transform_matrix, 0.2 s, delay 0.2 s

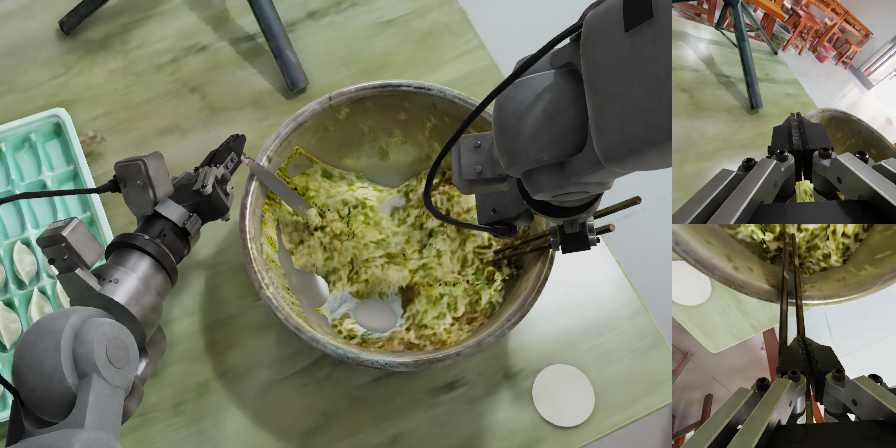R 440 -263 172, 12 -32 -94, 97 -18 19, 6. L 619 24 153, 72 -61 -32, -33 -72 61, 1. Camera 114 59 1065, 39 -11 -91, -26 -97 0
right matrix: 0.227 0.966 0.125 0.440 0.932 -0.178 -0.317 -0.263 -0.284 0.188 -0.940 0.172; gripper: 0.006
left matrix: 0.608 -0.332 0.721 0.619 0.336 -0.716 -0.613 0.024 0.719 0.615 -0.324 0.153; gripper: 0.001

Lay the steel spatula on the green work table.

right matrix: 0.324 0.930 0.173 0.434 0.943 -0.302 -0.140 -0.243 -0.078 0.208 -0.975 0.213; gripper: 0.000
left matrix: 0.668 0.107 0.736 0.653 0.624 -0.619 -0.476 0.060 0.405 0.778 -0.481 0.195; gripper: 0.000
